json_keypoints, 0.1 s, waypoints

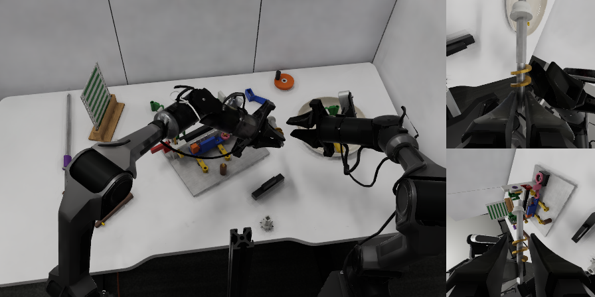R 317 -191 221, 52 71 -48, -39 -30 -87, 28. L 280 -141 227, -6 -82 -56, 35 -55 76, 10. Camera -291 43 1039, 57 -6 -82, -10 -99 0
{"right": {"points": [254.7, -276.0, 278.9, 326.2, -183.7, 242.1, 307.4, -198.2, 200.4]}, "left": {"points": [288.2, -42.5, 294.7, 285.8, -149.6, 238.6, 275.2, -133.0, 215.4]}}

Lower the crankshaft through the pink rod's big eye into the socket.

{"right": {"points": [251.8, -270.1, 273.8, 321.9, -175.9, 238.9, 302.7, -190.6, 195.8]}, "left": {"points": [289.3, -42.1, 295.7, 283.5, -146.1, 235.2, 276.7, -135.0, 220.0]}}
